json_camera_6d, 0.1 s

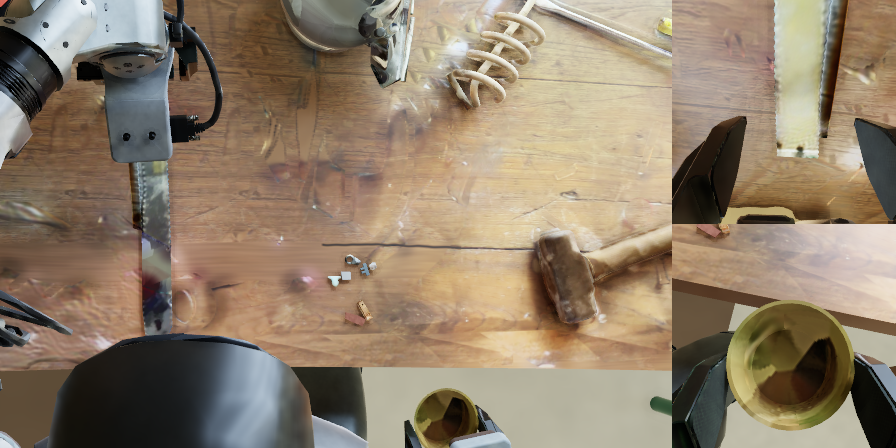R 102 189 842, -23 -66 72, 97 -17 16, 60. L -176 -140 814, -15 2 99, -99 6 -15, 64. Camera 853, 15 -5 -99
{"right": {"position": [0.102, 0.189, 0.842], "rotation": [-0.017, -0.734, -0.679, 0.973, -0.168, 0.157], "gripper": 0.060}, "left": {"position": [-0.176, -0.140, 0.814], "rotation": [0.060, 0.998, -0.007, -0.987, 0.058, -0.148], "gripper": 0.064}}

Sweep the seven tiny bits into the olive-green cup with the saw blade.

{"right": {"position": [0.100, 0.191, 0.859], "rotation": [-0.012, -0.738, -0.674, 0.974, -0.160, 0.158], "gripper": 0.046}, "left": {"position": [-0.179, -0.139, 0.825], "rotation": [0.062, 0.998, -0.014, -0.986, 0.059, -0.155], "gripper": 0.056}}
